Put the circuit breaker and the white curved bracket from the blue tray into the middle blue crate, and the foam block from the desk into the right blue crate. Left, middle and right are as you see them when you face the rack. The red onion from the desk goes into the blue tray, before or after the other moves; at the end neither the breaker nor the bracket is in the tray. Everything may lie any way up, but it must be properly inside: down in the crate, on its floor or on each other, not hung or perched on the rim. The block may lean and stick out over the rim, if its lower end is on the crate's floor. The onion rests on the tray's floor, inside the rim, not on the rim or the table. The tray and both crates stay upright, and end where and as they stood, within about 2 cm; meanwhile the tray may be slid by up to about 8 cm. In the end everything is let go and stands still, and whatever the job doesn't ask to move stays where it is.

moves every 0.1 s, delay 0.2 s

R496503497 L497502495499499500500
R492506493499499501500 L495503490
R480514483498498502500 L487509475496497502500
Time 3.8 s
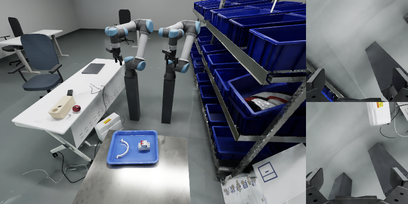C538 R418636570501600502435500576085 L542635556500600503434498575085

R470522474496497503500 L479513461495495503500
R454534461495495505500 L468520440492492504500
R441543450493494506500 L460526424489490505500
R431551442492493507500 L453531410487488506500
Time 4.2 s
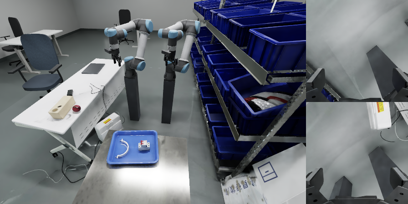C538 R412639565499600499434500575085 L539637550498600499432499573085

R424556436491493508500 L449534401486487507500
R420560433491493508500 L446536396485487507500
R418561432491492508500 L445536393485486508500
R417562431491492508500 L444537392485486508500
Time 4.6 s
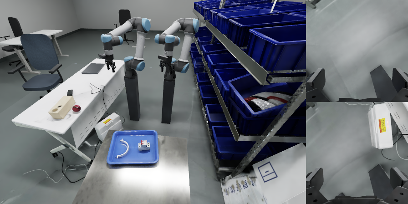C538 R393652548492599490429502571085 L525645525493599486424503565085

R417563431491492508500 L444537392485486508500
R417562430490492509500 L444538391485486508500
R417561429490492509500 L444538391484486507500
R417561429490492509500 L443538391484486507500
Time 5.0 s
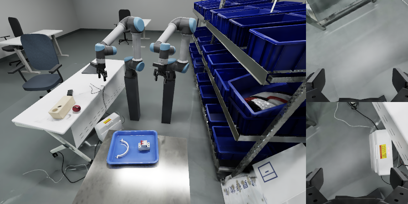C538 R373666531486597482425502566085 L512653499488595473417506555085

R416561429490492509500 L443538392484486507500
R417560430490492508500 L442538392485486508500
R418559431490492508500 L442538392485486508500
R424555436491493508500 L442538392485486508500
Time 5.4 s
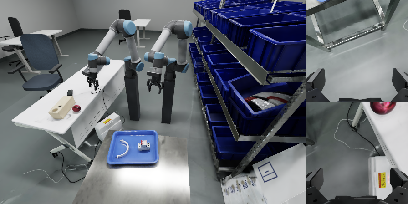C538 R355678516481594473421502561085 L500661475487591460411507546085

R430551441492493507500 L442539392485486508500
R441544450493494506500 L443539392485486507500
R450538458494495505500 L443539393485486507500
R463529469496496504500 L444539394485486507500
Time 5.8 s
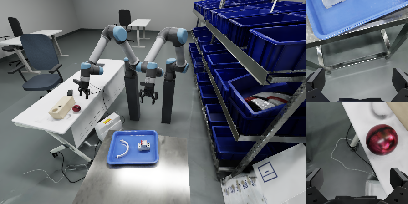C538 R337690500477591465418501557085 L486669449486584447406506534085

R473522478497497503500 L444538396485486507500
R483515486498498502500 L448536404486488507500
R490510492 L452533412487489507500
R494506497 L460529427489490506500
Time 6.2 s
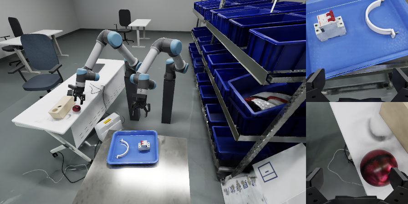C538 R329697493475588461416500554085 L471678420489575435402504521085

R497504499 L466525438491492505500
R498503500 L475520455493494503500
R499503501 L481516467495495502500
R500502501 L488512480497497501500
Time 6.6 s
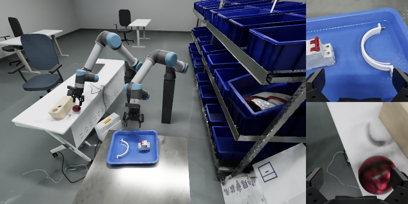C538 R327698492475588460416500554085 L462683404490568428401501514085

L493509489
L496507495
L498506498
L499506500
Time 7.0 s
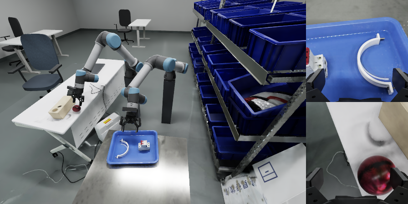C538 R327698492475588460415500553085 L460684400491566426401500512085

L499506501
L499505501
L499504501
L500502501
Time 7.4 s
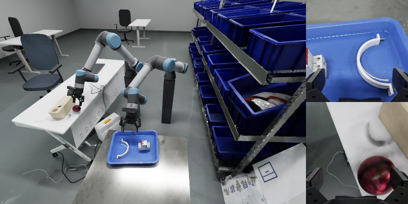C538 R327698492475588460415500553085 L460685400491567426401500512085

L500501500
hold
hold
hold
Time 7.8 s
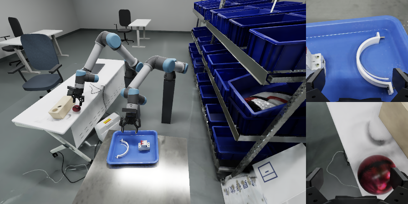C538 R328699492475588460415500553085 L460686400491567426401500512085

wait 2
R498500504 L499503497500498500460
R496501509500502500500 L498508495500497500460
R492503520500503500500 L496519489500493500460
R488504530500505500500 L494529483500489500490
R486508529500505500500 L494534479500490500462
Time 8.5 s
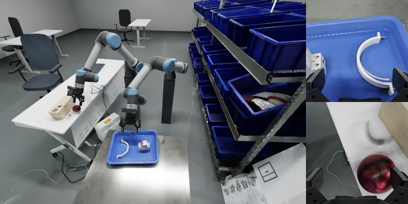C538 R327699494475588461416500554085 L460688399493567426400500509069

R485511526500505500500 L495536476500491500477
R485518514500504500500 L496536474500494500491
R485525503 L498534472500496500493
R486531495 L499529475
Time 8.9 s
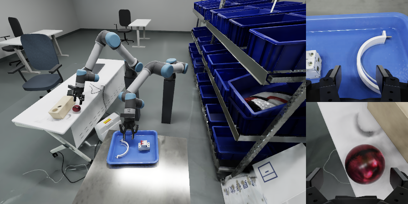C538 R324701500473588462418500557085 L458696393499567426400500502040

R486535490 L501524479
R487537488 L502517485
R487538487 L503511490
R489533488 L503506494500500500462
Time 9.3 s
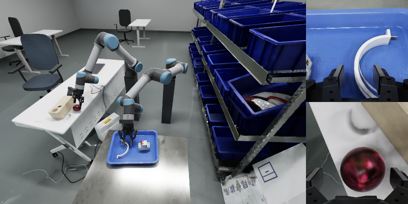C538 R321708499473588462419500558085 L457702388500567426400500500038

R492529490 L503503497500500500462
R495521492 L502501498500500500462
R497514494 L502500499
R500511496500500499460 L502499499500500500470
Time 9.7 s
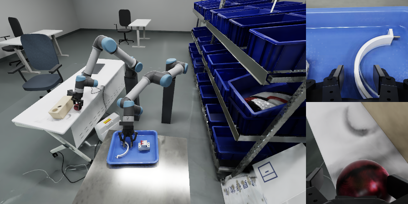C538 R318714496472588462419500558085 L457703387500567426400500500030

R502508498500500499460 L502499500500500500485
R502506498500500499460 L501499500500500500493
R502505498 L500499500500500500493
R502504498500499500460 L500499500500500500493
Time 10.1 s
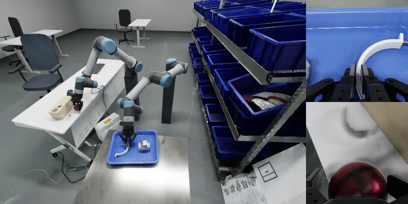C538 R318715496472588462419500559071 L458703387500567426400500500007

R502504499500499500460
R502504499500499500460
R502504499500499499460
R502504500
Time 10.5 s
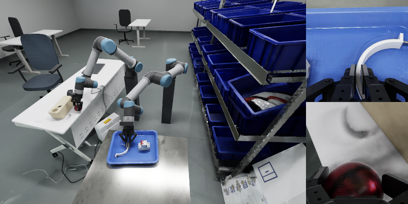C538 R318715496472588462419500559070 L458703387500567426400500500007

R502504500
R502504500
R501504500
R501504500
R501504500
R501504501
R501504501
R501504501
R501504501
R501504501
R502497501 L500492501
R502490501 L500485502
R503470503 L500465504
R503451504 L500446506
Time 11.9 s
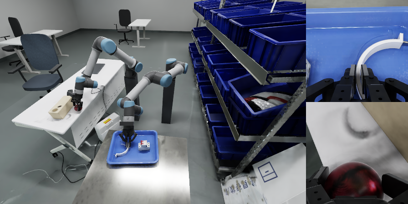C538 R318715495473588461419501558069 L458702387500567426400500500007

R505431504501500500460 L502426510
R507415504501500500460 L505411514
R515407499500499501460 L515413523500499500493
R523403493500497501460 L525418530
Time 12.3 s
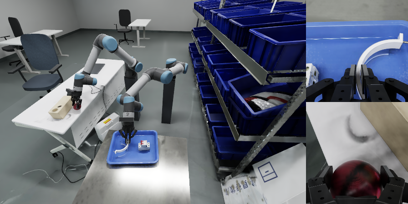C538 R319703496473588462419501558060 L459689389500567426400500500007

R537410481500496501460 L544435543500497500493
R548418471500494501490 L561450553499496500493
R561435459500492500490 L579464564499495500493
R571450451500491500490 L592473572499494500493
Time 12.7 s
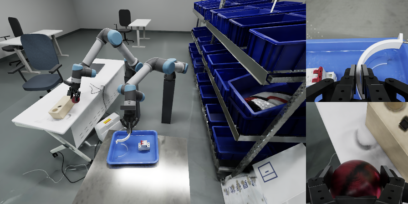C538 R327680493474589462417500556060 L468670398502567426400501498007

R577466444499490500490 L600479577499494500493
R581478440499490501490 L605482580499494500493
R583486438499490501490 L607483582499494500493
R584491436499490501490 L607484582499493500493
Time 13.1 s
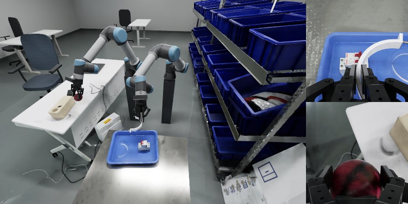C538 R342671482477589460413500550060 L488664413505567426400501494007

R585496436500489500490 L607484583499493500493
R586499436500489500490 L607485582499493500493
R586501436500489500490 L607485582499494500493
R587502437500489500490 L607485582499494500493
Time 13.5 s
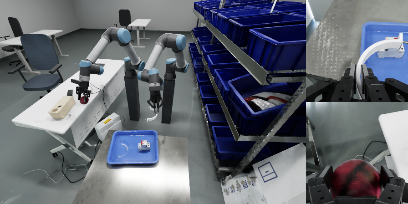C538 R363669467481588458409500542060 L514660433509566426401501489007

R587504437500489500490 L607485582499494500493
R587505437500489500490 L607485582499494500493
R587507438500490500490 L606485582499494500493
R587509438500490500490 L606485582499493500493
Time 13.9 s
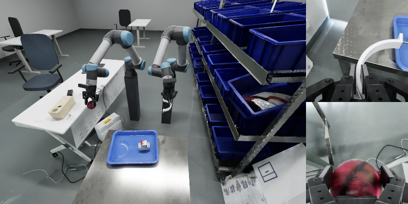C538 R383670452485589456406500533060 L540657452513566426401501483007

R587510439500490500490 L605486584499493500493
R587511439500489500490 L604487585499492500493
R588512439500489500490 L602488587499490500493
R588513440500489500490 L600488589499489500493
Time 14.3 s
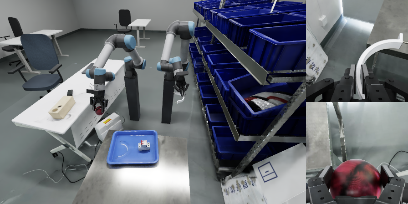C538 R404672437489589455403500525060 L566653472517565426403500478007

R588514440500489500490 L597489592499487500493
R588515440500489500490 L595490594499486500493
R586515442500490500490 L592492598499484499493
R584515444499490500490 L590493600499483499493
